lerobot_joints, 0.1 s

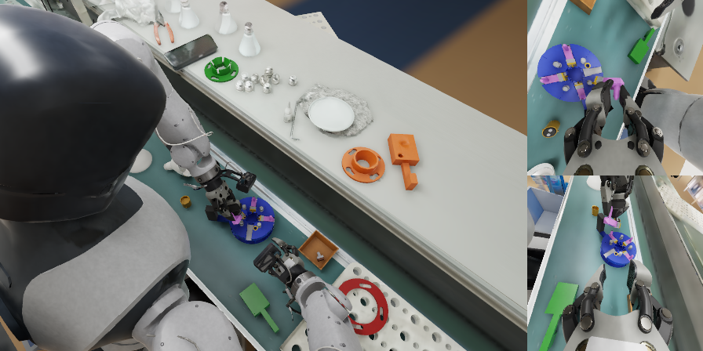R joints -11 -6 -24 -115 -69 -21 -27, 288 -157 197, 20 89 -40, 95 -7 31, 38. L joints 140 90 -106 -114 -36 -23 20, 284 -1 187, -7 -66 -75, -84 -37 41, 10. Camera 64 -334 1065, 38 35 -85, 68 -74 0
{"right_j1.pos": -10.6, "right_j2.pos": -6.1, "right_j3.pos": -23.8, "right_j4.pos": -114.9, "right_j5.pos": -68.9, "right_j6.pos": -21.1, "right_j7.pos": -26.7, "right_grip.pos": 32, "left_j1.pos": 139.8, "left_j2.pos": 90.0, "left_j3.pos": -106.2, "left_j4.pos": -113.9, "left_j5.pos": -36.5, "left_j6.pos": -23.2, "left_j7.pos": 20.1, "left_grip.pos": 8}

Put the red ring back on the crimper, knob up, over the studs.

{"right_j1.pos": -9.1, "right_j2.pos": -5.4, "right_j3.pos": -23.0, "right_j4.pos": -111.1, "right_j5.pos": -60.5, "right_j6.pos": -29.8, "right_j7.pos": -20.9, "right_grip.pos": 32, "left_j1.pos": 137.7, "left_j2.pos": 99.2, "left_j3.pos": -110.8, "left_j4.pos": -110.7, "left_j5.pos": -50.9, "left_j6.pos": -18.0, "left_j7.pos": 7.3, "left_grip.pos": 0}
